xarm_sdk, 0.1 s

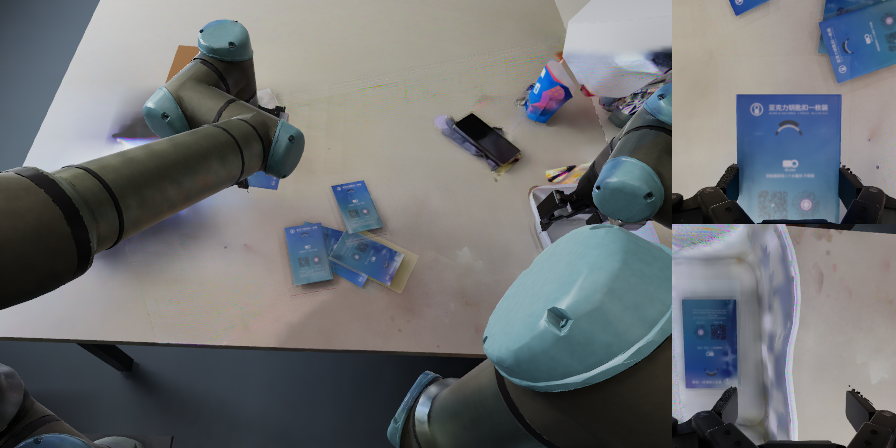R 444 -467 147, 0 0 -100, -7 100 0, 87. L 567 145 104, -1 -1 -100, -99 11 1, 79. Camera 5 -3 858, 51 -4 -86, 2 -100 6
right.set_servo_cartesian([443.7, -466.8, 147.5, -179.7, 0.2, -176.1])
right.set_gripper_position(844)
left.set_servo_cartesian([566.7, 144.9, 104.0, 179.4, -0.7, -96.5])
left.set_gripper_position(769)

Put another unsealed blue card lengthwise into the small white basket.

right.set_servo_cartesian([443.7, -466.7, 147.4, -179.8, 0.2, -176.1])
right.set_gripper_position(850)
left.set_servo_cartesian([560.0, 197.5, 110.5, 179.9, -0.1, -89.2])
left.set_gripper_position(647)
